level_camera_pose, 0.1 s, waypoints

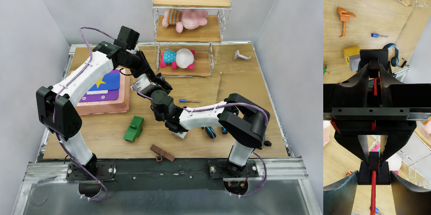R -39 664 499, -26 5 97, 79 -57 24, 56. L -58 646 521, 45 80 40, 79 -57 24, 16. Camera 861, -2 87 49, 100 2 0
R490666375474505597579443524056 L486661380545580540579443524016

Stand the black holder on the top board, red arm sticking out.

R491666375475505597579443523015 L486661380546580540579443524000
